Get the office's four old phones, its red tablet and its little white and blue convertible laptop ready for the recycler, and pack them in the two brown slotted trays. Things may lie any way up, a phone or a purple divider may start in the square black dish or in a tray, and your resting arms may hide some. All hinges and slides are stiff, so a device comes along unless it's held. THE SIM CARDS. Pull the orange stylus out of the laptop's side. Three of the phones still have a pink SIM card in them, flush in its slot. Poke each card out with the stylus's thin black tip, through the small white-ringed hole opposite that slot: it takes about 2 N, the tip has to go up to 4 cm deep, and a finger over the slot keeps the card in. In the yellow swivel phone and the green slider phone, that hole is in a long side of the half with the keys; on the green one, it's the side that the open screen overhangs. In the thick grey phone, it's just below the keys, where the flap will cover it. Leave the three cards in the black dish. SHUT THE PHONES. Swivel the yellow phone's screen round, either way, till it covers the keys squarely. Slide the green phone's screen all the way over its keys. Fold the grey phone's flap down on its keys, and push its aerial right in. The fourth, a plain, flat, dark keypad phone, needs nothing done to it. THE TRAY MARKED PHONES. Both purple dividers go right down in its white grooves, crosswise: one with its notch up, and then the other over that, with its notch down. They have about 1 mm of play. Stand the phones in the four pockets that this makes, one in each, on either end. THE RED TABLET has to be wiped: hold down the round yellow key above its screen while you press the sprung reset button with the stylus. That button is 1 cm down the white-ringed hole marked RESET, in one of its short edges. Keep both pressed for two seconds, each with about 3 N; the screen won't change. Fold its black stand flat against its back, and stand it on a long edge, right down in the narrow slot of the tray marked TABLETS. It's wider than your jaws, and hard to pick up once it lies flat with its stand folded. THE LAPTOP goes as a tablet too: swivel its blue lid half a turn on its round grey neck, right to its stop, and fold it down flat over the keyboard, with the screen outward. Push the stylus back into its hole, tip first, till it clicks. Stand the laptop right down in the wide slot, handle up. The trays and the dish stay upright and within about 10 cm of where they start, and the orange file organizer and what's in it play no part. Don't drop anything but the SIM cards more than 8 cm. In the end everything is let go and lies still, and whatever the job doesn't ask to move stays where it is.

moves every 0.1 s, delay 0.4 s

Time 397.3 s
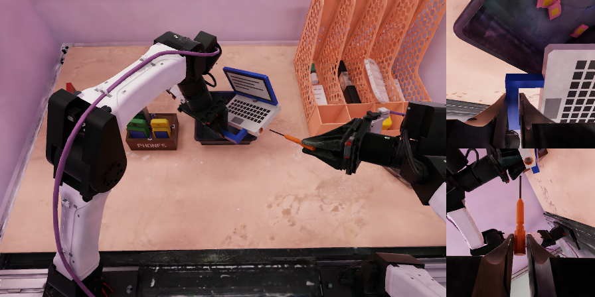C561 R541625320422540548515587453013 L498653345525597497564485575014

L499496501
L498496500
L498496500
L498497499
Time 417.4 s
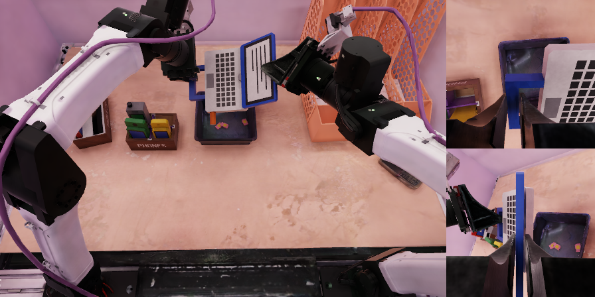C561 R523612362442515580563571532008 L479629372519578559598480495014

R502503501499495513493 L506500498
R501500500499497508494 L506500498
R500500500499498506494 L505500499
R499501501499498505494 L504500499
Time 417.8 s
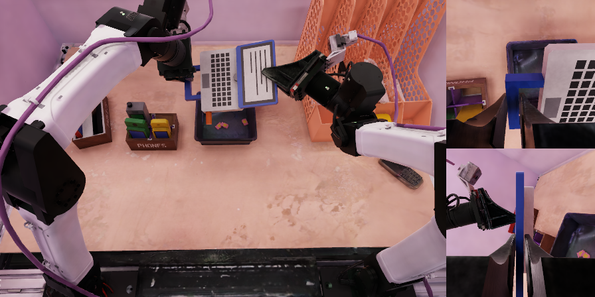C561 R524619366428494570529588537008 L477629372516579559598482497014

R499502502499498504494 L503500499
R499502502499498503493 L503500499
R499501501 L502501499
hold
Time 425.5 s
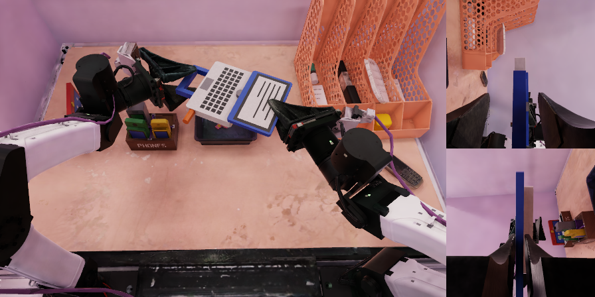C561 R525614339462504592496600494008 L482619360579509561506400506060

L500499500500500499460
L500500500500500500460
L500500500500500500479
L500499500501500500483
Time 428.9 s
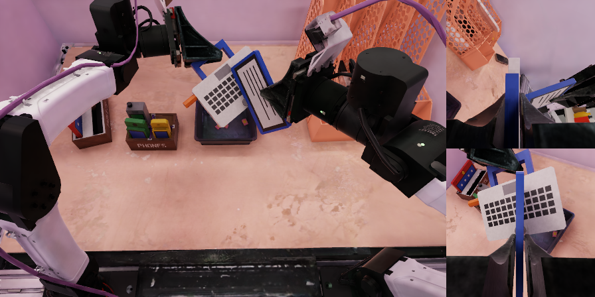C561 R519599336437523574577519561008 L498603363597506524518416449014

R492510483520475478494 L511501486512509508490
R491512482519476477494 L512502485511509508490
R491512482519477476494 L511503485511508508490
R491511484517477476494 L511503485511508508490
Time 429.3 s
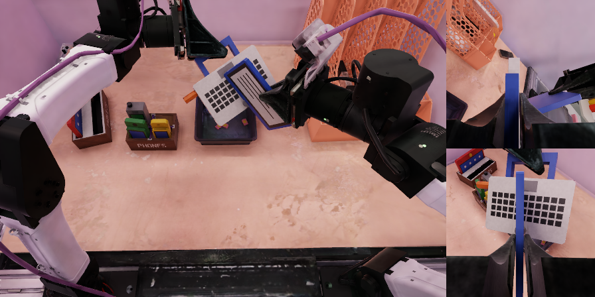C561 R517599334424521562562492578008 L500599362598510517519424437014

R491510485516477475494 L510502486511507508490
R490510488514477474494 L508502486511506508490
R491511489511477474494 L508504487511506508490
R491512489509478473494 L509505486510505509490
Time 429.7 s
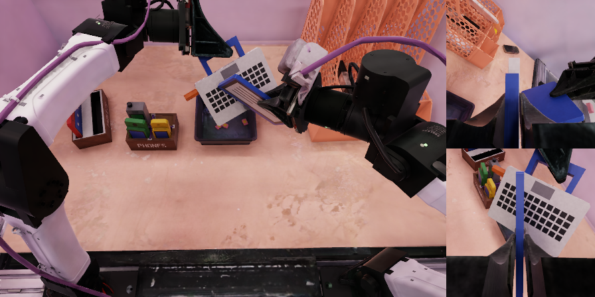C561 R516601332418524553545471584008 L503597360598514512519433428014

R491512490508479472494 L509506486509505509490
R491513488508480471494 L509507485508504509490
R491513488508481470494 L508508485508503509490
R491514488508482469494 L508508485508503509490
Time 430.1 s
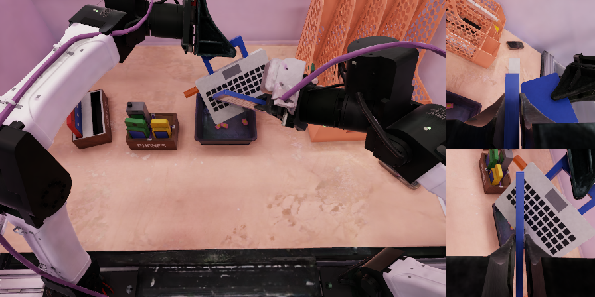C561 R513601330416537540518450585008 L505594357598519509518445418014

R491513488508483468494 L507505485509502509490
R490510490509484468494 L506502486510502508490
R491509490509486468494 L505500486510501508490
R493507492508489477494 L503498486511501507490
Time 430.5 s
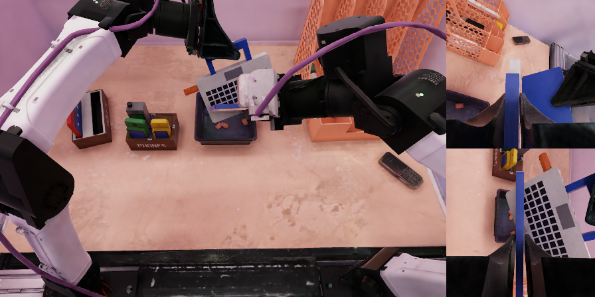C561 R510604329423556529491444583008 L507594354597524508518455412014

R494504492508491485493 L502496485512500507490
R493503490507491492493 L503496483513500508490
R491502490505492496493 L504496482513500508490
R489503490504491498493 L503498483512500508490
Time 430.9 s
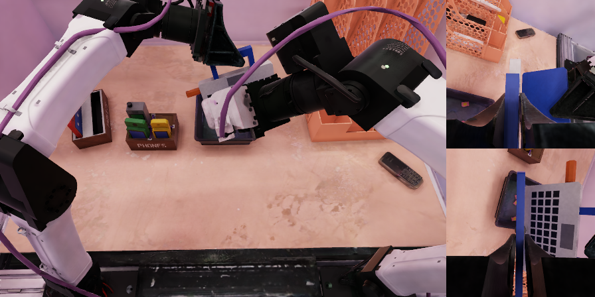C561 R507608328440576526468447579008 L509596352595529507518464408014

R487504490503492500493 L502501484512499507490
R487505489503491500493 L501502486508500505490
R487503487502491500493 L501502488505500504490
R488499487502491501493 L502499491503501502490
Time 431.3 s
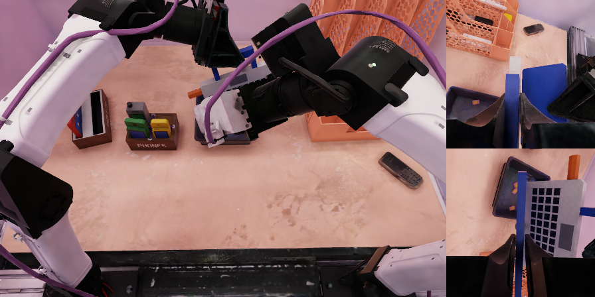C561 R508608329447579531466446577009 L510595350593534511520476405014

R489499486502490501493 L502499490
R488499486502490501493 L502498491
R489498487501490501493 L502498491
R489497487501490501493 L503497491
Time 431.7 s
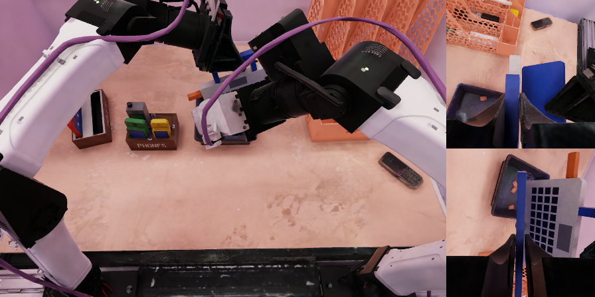C561 R508610330448579533466446577008 L510595349592537515522484404014

R489496487501491501493 L503496491
R489496487501491501493 L503496491
R489496487501490501521 L503496491
R489496487501490501521 L503496491
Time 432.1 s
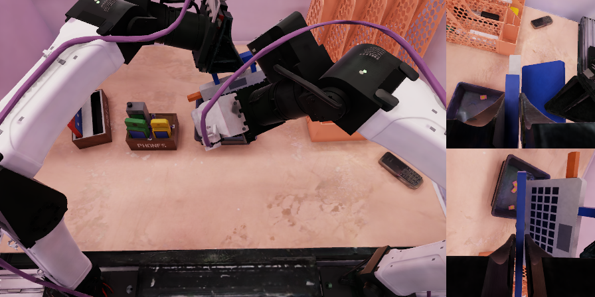C561 R508610330448579533466445576008 L509596349591538515523484404014

R490497487501491501519 L503496491
R504502492498497498500 L500494492
R513504499498502497500 L496492495
R513505500498503496500 L496491496
R512506500498503496500 L497491496
R523507500495507494500 L498492496
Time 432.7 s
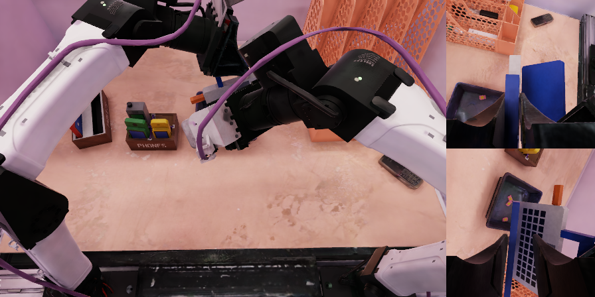C561 R501608326441576529460442571028 L511597348591540515523485404014

R531507501493510492500 L500494496
R535505501493512491500 L500497497
R525501500495510494500
R518485499499508499500
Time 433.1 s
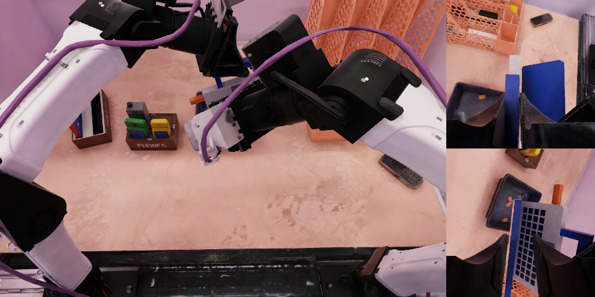C561 R502608325441576528459442570029 L511596347591539515522486404014

R515470499502506503500
R512471501503505504500
R509479501502505503500
R506495499499504500500
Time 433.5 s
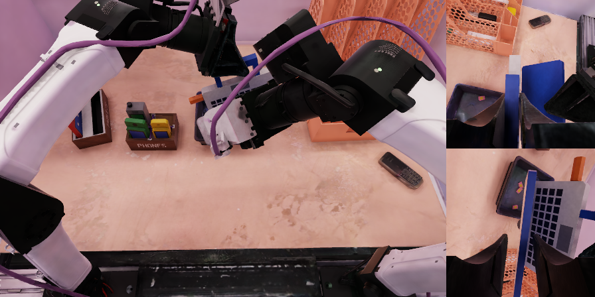C561 R510609326448581529460448575029 L511595346591539514521486403014

R503502501498503499500 L500501502
R502503502498503499500
R501503502498503499500
R501502503498503499500
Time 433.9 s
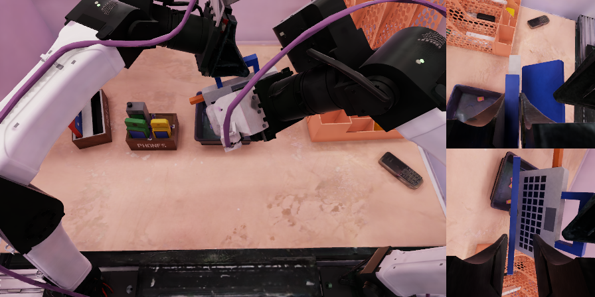C561 R513601326446577533464443574029 L511595346591538514521486403014

R500503503499503500500
R499504503
R499506503
R499506502
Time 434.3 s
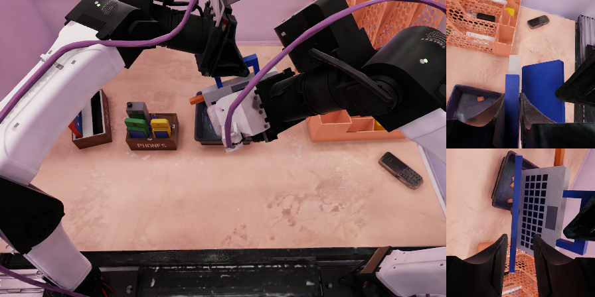C561 R513600325446578533464444574029 L511595346591538514521486403014

R499505502
R499503501
R499503501
R499503500
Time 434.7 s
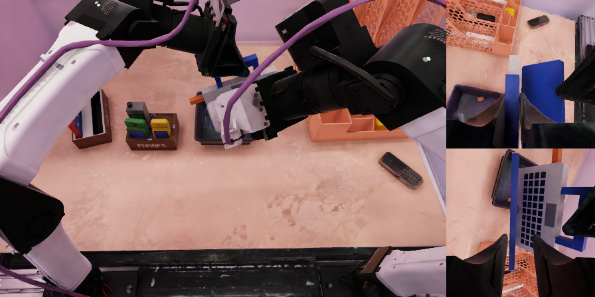C561 R513600326447578533466444576029 L511595346591538514521486403014

R499502500
hold
R499498500
hold
hold
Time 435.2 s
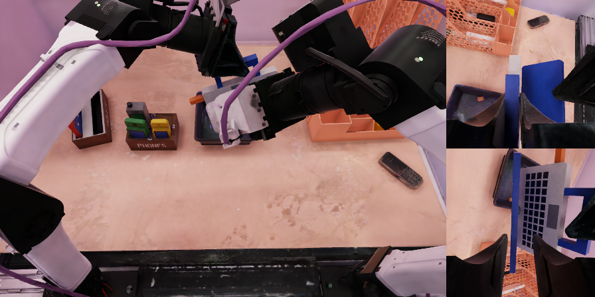C561 R513602326448579533466445576029 L511595346591538514521486403014

hold
R494489494501501500472 L491501507497498500490
R489480489503502501472 L483503513494497501490
R484466485505505502483 L472508522484492501490
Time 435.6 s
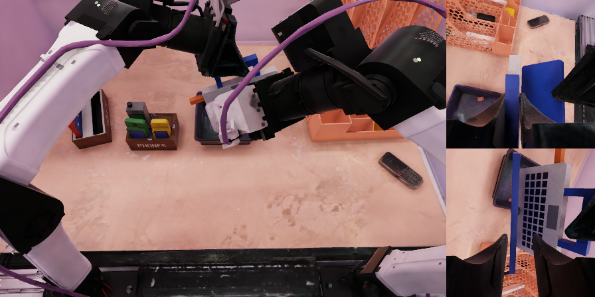C561 R513602326447578533466445576029 L511595346591538514521486403014

R481455480507507503494 L465516528474487503490
R485459474513515506494 L482528522466483506490
R490465471519523509494 L501540516462479509490
R503487480520524512493 L514545510467480511490
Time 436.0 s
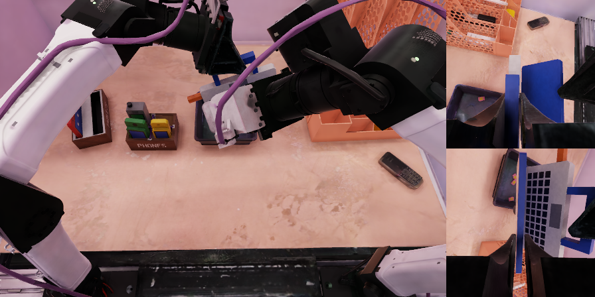C561 R512600326449579535466444576008 L509593347592537513520484403014

R510500494520521517493 L520540507474481511490
R511506508517515520495 L522531507483483511490
R516510517515514515500 L523521495485488507490
R511507519512511511500 L517514493488492504490
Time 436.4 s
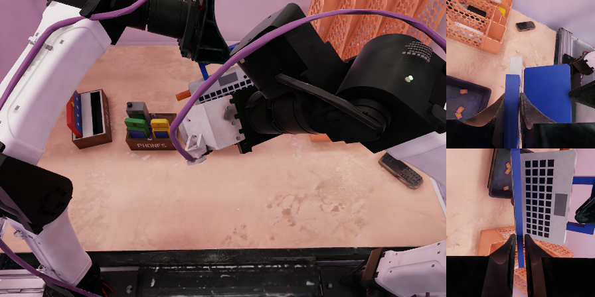C561 R510596319461577550471438573007 L505592348593536508524458412015

R500500500500500500500 L500500500500500500490
R500500500500500500500 L500500500500500500490
R499495498
L501501497
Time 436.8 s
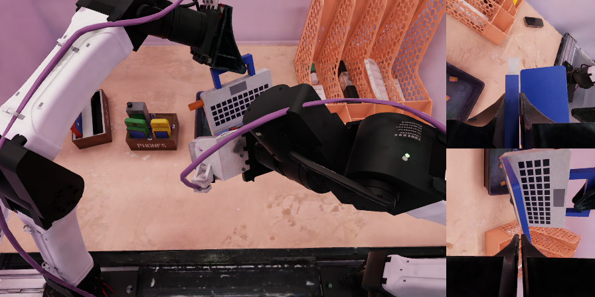C561 R514603317460567562484428568000 L509599351588545515538450422014

L502501496
R501498499 L502501496
R501498500 L502501496
R503505496505499499500 L502501496
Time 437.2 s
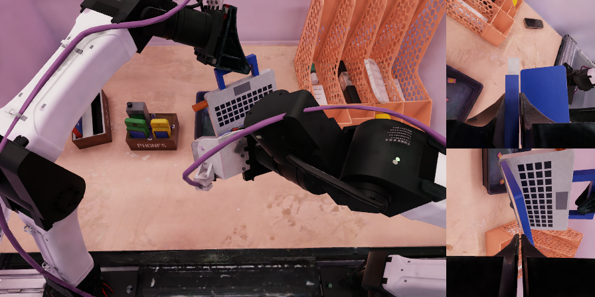C561 R515606318461566564487427567000 L511599350588545516539450423014

R505512493510497497500 L502501496
R506513498517495493500 L501501497
R503506505524493491500 L501501497
R500496513526493492500 L501501497
R498492515526493493500 L501501497
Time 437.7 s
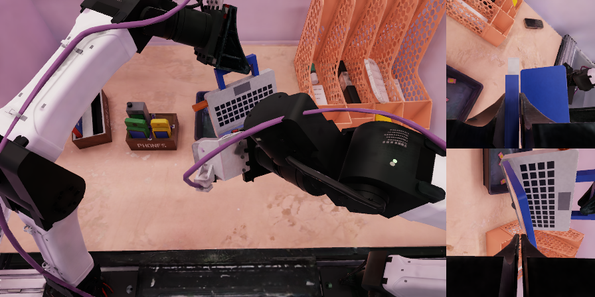C561 R515608318462566565486427567000 L511599350588545516539450423014

R493481518519494496500 L500501498
R488473521513495498500
R485468525509497500500
R483468528506498501500
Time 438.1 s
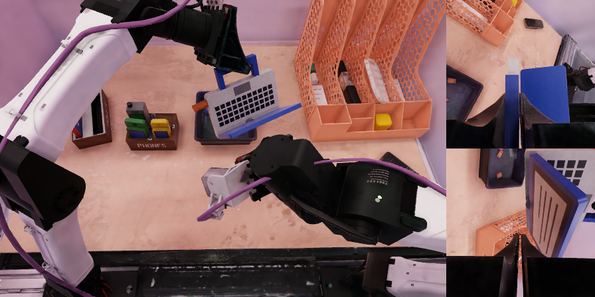C561 R518616317463559572474419553000 L511599350588545516539450423014

R480472529504498501500
R479476529504497501500
R478479530504497502500
R478482531504497503500
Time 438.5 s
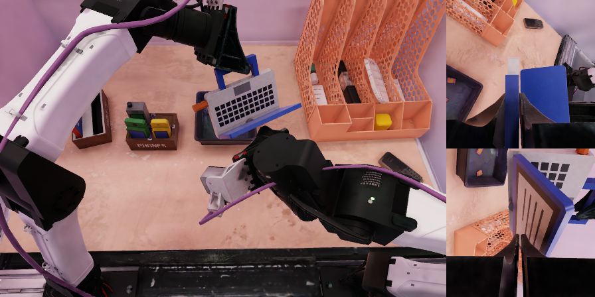C561 R516612322462552577471415543000 L511599350588545515539449423014

R480489531503498502500
R482494531503499501500
R486493522503499501500
R490491514503499501500
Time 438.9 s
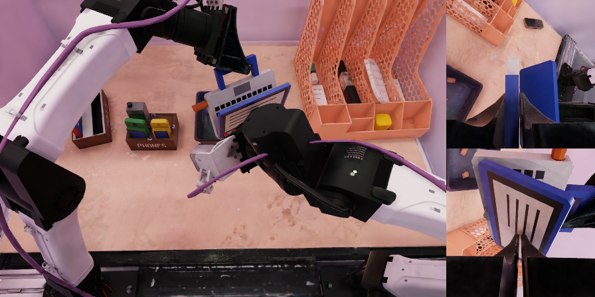C561 R512609330462551577470414542000 L511599350588545516539449423014

R492489508503499502500
R493489508503499502500 L501500498
R493488508503499502500 L501500498
R493489507503498502500 L501500498
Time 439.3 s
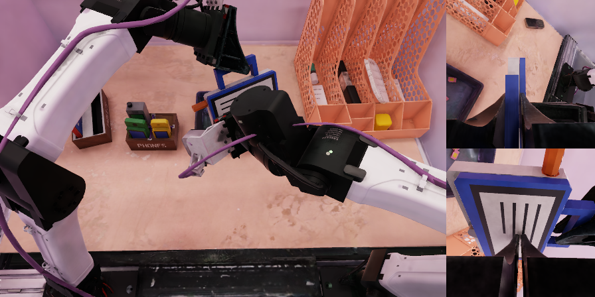C561 R509610336463552577470415543000 L511600351588545516540450423014

R494490507502499502500 L501500498
R495495504 L501499498
R497498502 L501499498
R498501501 L501499497
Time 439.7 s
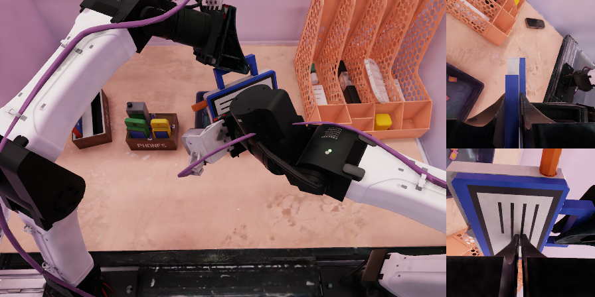C561 R509610337463551577470414542000 L511600351588545516540450424014

R499502500 L502499497
L502499497
L502499497
L502499497
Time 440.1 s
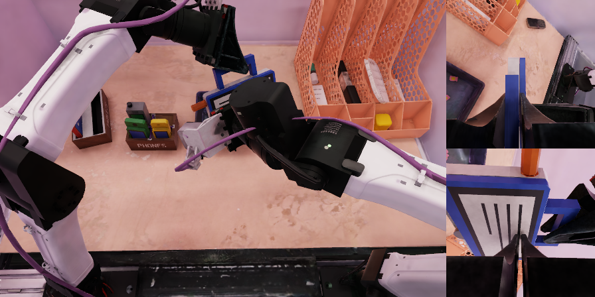C561 R507607338461549578472413540000 L510600351587546517541450424014

R504499493 L502499497
R509496486499501499500 L502499497
R512497479496501500500 L502499497
R515499473494502501500 L502499497
R527506474488505504540 L482504509502491504490
R537514476484508505540 L461509523505480510490
R552523479479512507540 L432512534508469515490
R564529480477516508537 L409505542513461518490
R574536480474518508533 L392497547517456519490
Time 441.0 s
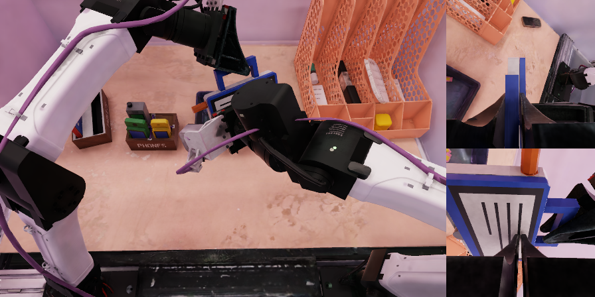C561 R508606336461550577472413542004 L511599349589545513538447424014

R577543477473518507519 L387493547519456520490
R576546477472517507500 L390494545518457520490
R574547477472517508500 L392498545517457521490
R572547478473516509500 L390500546517457521490
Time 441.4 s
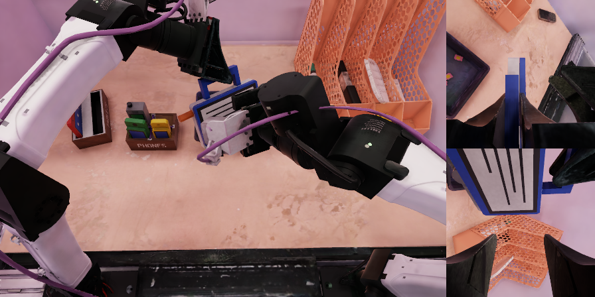C561 R520608335464557574485418556065 L499605351581553525555448434014

R569548479474516509500 L387498546517456522490
R567550479474515509500 L385493545518456522490
R565550479475515509500 L384487543519456523490
R564552478475515509500 L383485539519457523490
